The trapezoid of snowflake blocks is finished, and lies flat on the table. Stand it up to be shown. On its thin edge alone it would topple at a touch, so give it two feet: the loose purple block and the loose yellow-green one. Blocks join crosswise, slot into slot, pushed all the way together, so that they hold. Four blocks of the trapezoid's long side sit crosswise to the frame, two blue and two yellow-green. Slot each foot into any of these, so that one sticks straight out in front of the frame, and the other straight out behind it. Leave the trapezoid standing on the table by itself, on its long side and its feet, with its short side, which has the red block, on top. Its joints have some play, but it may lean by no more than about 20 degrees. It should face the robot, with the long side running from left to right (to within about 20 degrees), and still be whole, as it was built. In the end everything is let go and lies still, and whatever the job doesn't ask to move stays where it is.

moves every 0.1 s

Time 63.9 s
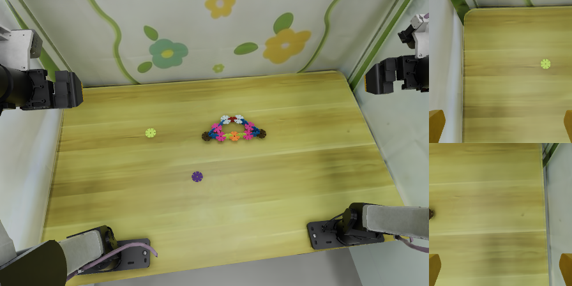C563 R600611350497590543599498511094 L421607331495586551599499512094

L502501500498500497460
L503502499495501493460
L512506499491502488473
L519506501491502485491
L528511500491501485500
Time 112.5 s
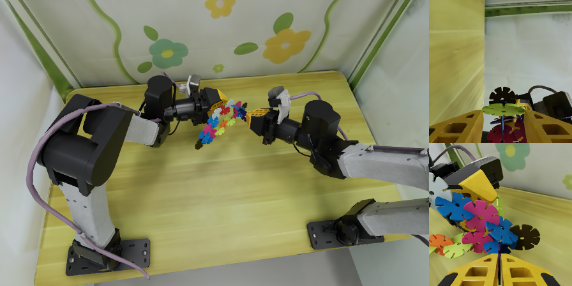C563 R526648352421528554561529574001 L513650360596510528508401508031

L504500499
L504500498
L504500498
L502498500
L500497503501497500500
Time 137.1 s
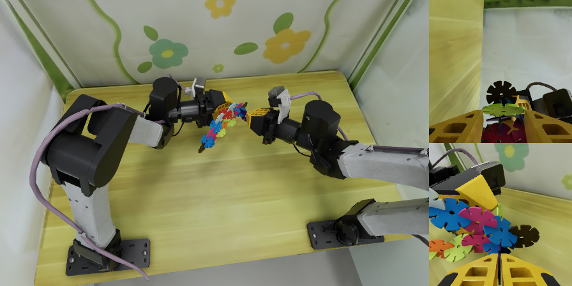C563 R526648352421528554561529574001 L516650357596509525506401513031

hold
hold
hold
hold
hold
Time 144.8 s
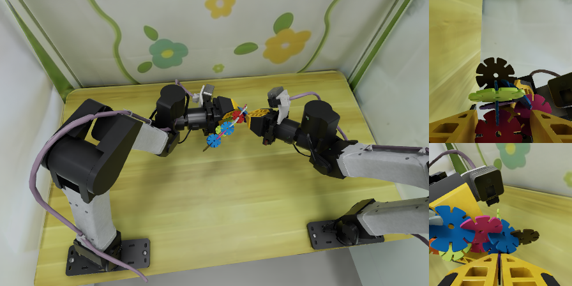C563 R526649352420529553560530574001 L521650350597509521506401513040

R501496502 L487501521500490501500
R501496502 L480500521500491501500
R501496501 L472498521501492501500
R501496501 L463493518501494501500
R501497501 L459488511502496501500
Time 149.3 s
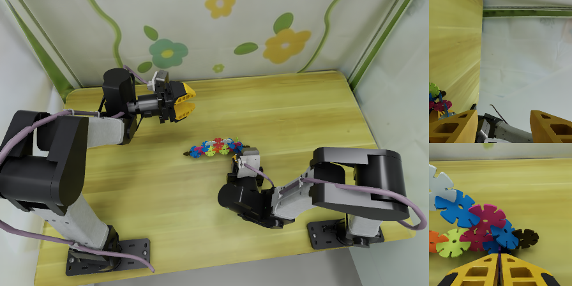C563 R525677335492530595600498509001 L491643357596509528505401513040

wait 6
R500502499499500499524
R500501499499500500524
R499500500500500501515
R498498500
R498498500
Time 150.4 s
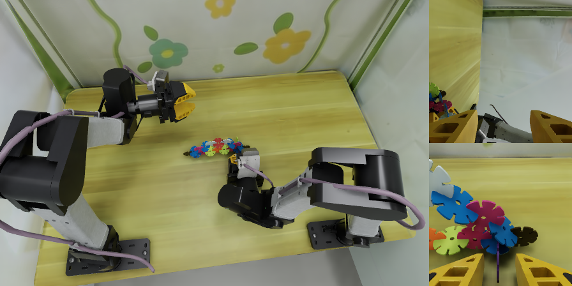C563 R525678335492530595600497509024 L491643357596509528505401513040

hold
R500495491
R501492481
R500484475501500504500
R498475478502502510500
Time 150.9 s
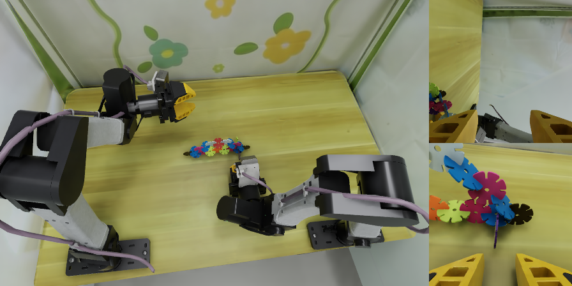C563 R526679328492534594598487514024 L491643357596509528505401513040

R498473482503504512500
R498476489504505513500
R497478491504505514527
R498479492504504511527
R497479493504503511513
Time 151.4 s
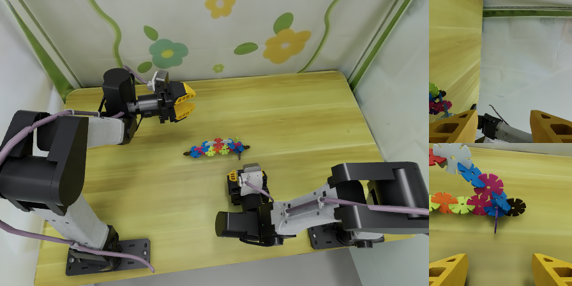C563 R527676322492534594599489512050 L491643357596509528505401513040

R496479494504503511500
R498481494503503509500
R498481494503502509500
R497481494503502510500
R496482497504502509500
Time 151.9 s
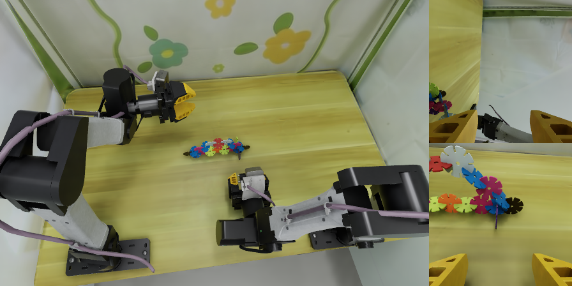C563 R527673319492534594599491511050 L491643357596509528505401513040

R496484499504502509500
R497485501504502508500
R498487501503501506500
R498487501503501505500
R498487501503501504500
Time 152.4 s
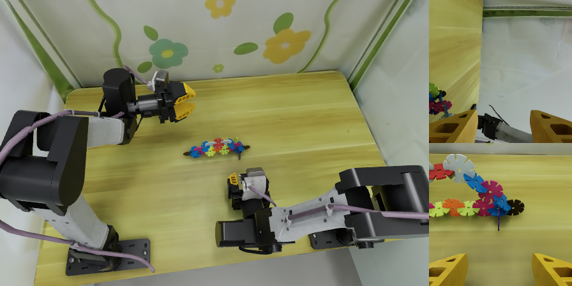C563 R527672318492533594599496510050 L491643357596509528505401513040

R498489501503501504500
R498492501502501503500
R499496501
hold
hold
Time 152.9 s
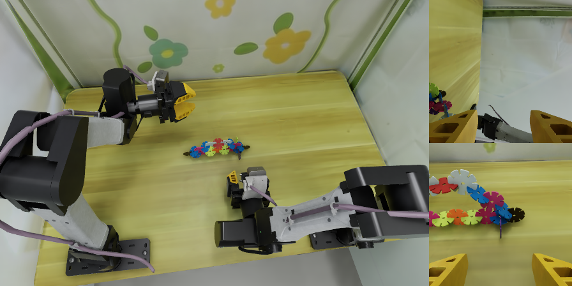C563 R526670318492530595600498509050 L491643357596509528505401513040

hold
hold
hold
hold
hold
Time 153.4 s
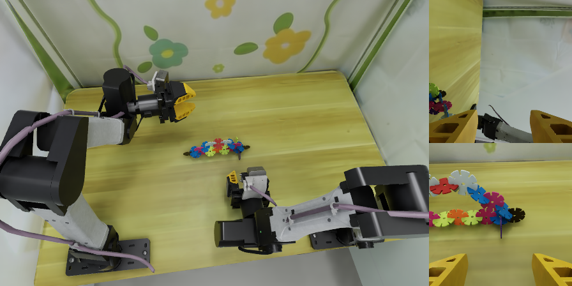C563 R526670318492530595600499509050 L491643357596509528505401513040

hold
hold
hold
hold
hold
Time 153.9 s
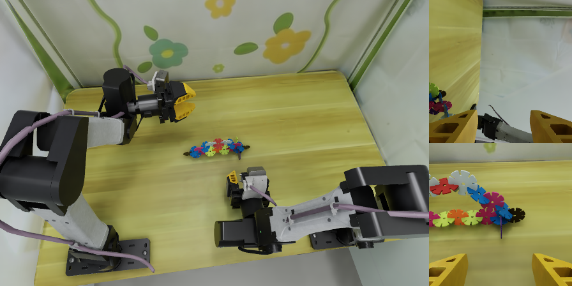C563 R526670318492530595600499509050 L491643357596509528505401513040

done
